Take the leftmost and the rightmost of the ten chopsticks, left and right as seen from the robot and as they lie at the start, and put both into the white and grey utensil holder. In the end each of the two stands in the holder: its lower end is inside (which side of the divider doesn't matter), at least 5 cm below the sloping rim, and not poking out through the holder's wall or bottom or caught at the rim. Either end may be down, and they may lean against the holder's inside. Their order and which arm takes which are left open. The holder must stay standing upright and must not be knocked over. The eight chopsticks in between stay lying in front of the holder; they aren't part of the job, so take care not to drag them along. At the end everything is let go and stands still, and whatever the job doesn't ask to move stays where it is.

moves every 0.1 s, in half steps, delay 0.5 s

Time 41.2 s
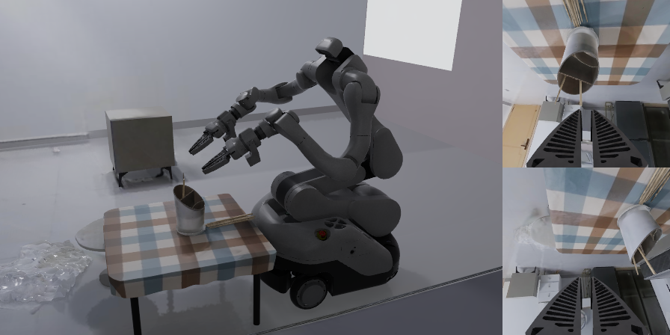C520 R432660735428553456547491412017e543622840 L453657673417554489519510402016e586645646

done
